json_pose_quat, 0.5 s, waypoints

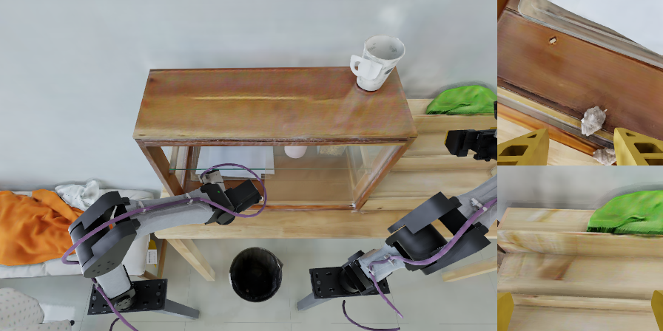R 271 -585 309, 84 0 -54, 0 -100 1, 93. L 250 48 60, 56 16 -82, 32 -95 3, 41. Camera -107 -43 889, 49 -1 -87, -6 -100 -3
{"right": {"position": [0.271, -0.585, 0.309], "rotation": [0.003, 0.879, 0.002, 0.477], "gripper": 0.093}, "left": {"position": [0.250, 0.048, 0.060], "rotation": [0.035, -0.940, -0.159, -0.301], "gripper": 0.041}}

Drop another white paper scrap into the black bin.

{"left": {"position": [0.260, 0.040, 0.058], "rotation": [0.028, -0.938, -0.169, -0.301], "gripper": 0.042}}
